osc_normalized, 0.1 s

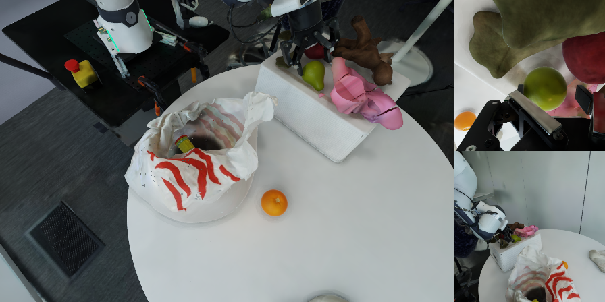R 595 209 195, 54 2 -84, 49 80 34, 75. Camera 723 -310 614, -30 34 -89, 75 66 0

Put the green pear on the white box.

[-0.027, -0.001, 0.098, 0.000, 0.000, 0.000, -0.69]
